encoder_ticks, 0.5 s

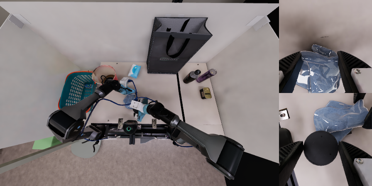R joints 50 81 -47 17 38 -31, 167 -8 80, 11 43 -90, 95 -31 -3, 73. L joints -28 101 -65 -23 47 -3, 296 50 44, 6 -37 -93, -19 -91 35, 69. Camera 110 -25 690, 28 0 -96, 1 -100 0
2622,2968,1516,2241,2479,1690,73,1730,3198,1308,1784,2588,2010,69

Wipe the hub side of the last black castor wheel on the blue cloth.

2647,2983,1496,2220,2461,1714,55,1729,3209,1308,1791,2588,2007,45
